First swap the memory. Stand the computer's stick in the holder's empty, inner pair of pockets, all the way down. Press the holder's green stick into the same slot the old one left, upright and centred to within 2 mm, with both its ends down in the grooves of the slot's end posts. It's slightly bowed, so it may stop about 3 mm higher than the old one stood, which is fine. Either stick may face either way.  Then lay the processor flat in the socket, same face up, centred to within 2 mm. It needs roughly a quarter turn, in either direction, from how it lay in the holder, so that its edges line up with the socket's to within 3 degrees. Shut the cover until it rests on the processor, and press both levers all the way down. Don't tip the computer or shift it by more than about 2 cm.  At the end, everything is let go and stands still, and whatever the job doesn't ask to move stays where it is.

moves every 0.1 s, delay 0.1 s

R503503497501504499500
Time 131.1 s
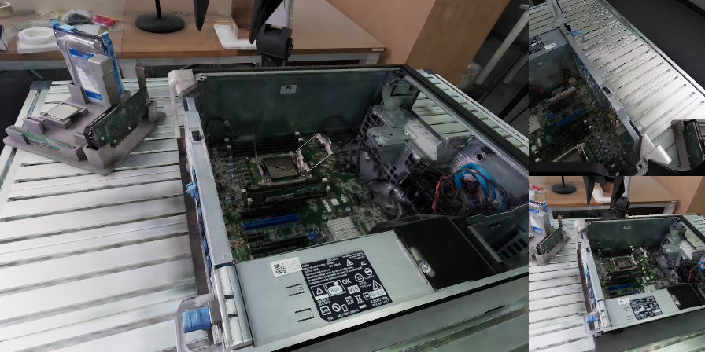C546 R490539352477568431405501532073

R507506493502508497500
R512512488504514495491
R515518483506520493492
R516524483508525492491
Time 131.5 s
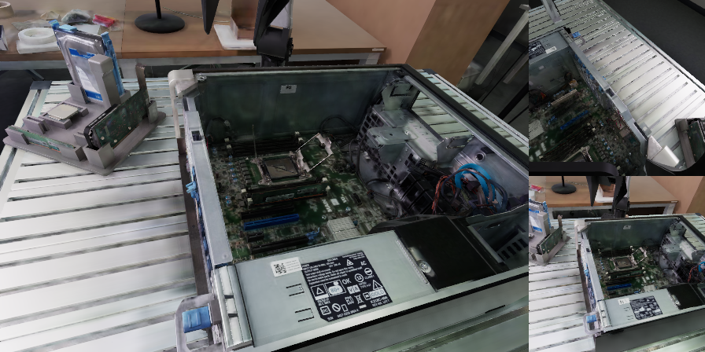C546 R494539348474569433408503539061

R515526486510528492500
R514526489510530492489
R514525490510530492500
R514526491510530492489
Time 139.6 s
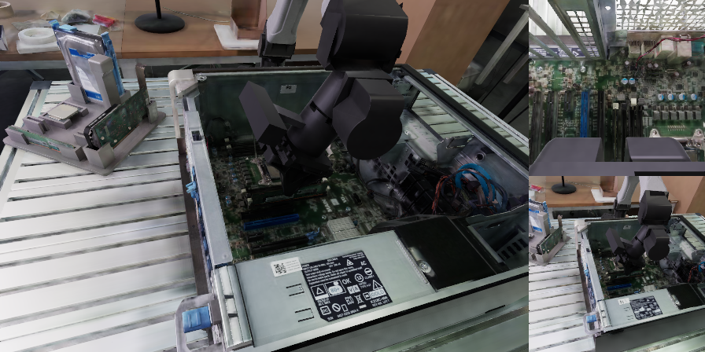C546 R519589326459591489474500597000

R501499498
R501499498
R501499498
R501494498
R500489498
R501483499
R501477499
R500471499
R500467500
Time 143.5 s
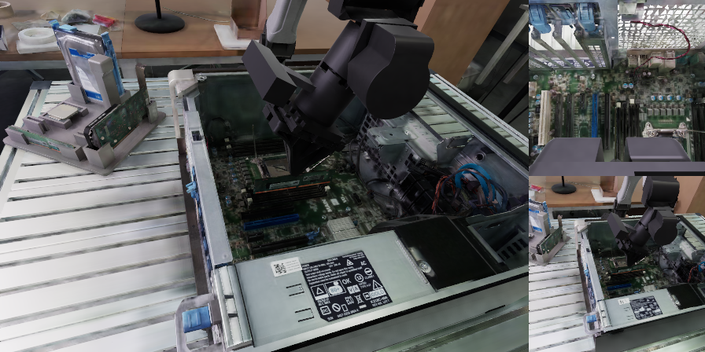C546 R520572324460590485475505597000

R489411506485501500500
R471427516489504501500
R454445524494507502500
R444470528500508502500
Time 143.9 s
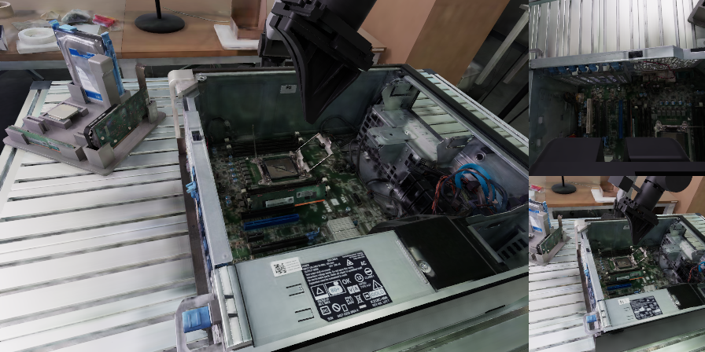C546 R515546324461587469478524595000

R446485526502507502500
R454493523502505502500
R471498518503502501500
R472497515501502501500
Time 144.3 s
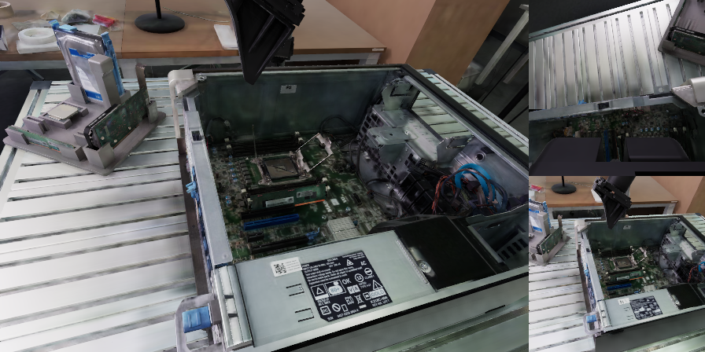C546 R497543331456586476488521597000

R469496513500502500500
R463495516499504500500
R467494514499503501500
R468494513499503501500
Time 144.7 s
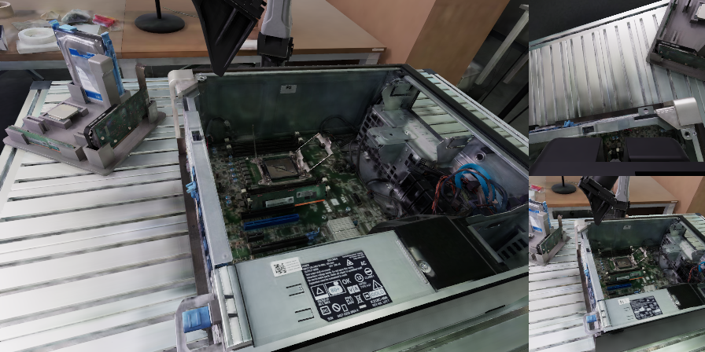C546 R486543335455587479494521598000

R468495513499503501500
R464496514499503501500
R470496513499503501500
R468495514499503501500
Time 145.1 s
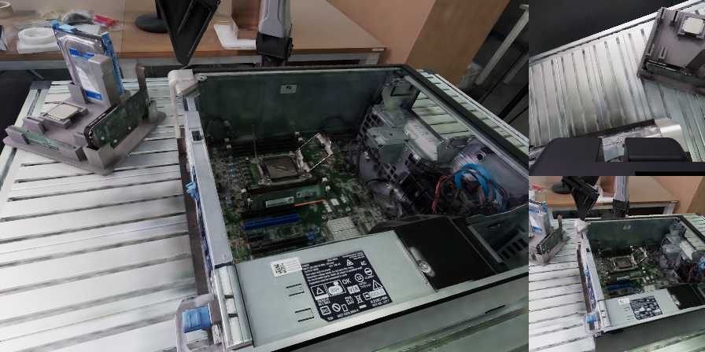C546 R475543339454587482500521598000

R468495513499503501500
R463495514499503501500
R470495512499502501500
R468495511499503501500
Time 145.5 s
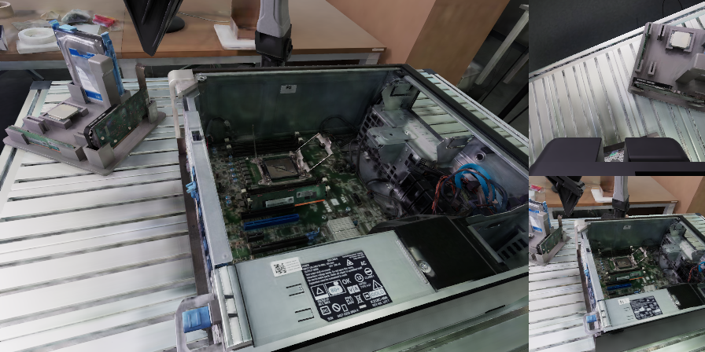C546 R463543343453587484506521598000

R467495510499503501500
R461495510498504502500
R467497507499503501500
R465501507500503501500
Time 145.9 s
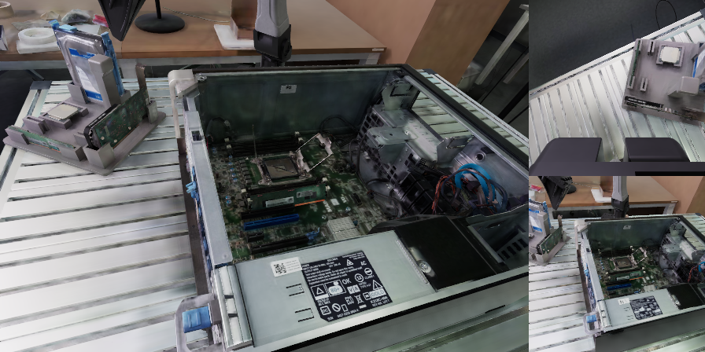C546 R453541348451586486512523597000

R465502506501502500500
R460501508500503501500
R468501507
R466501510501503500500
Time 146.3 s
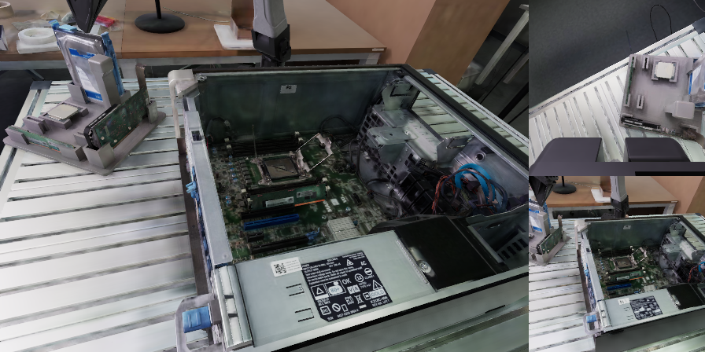C546 R441541351450586488517523596000

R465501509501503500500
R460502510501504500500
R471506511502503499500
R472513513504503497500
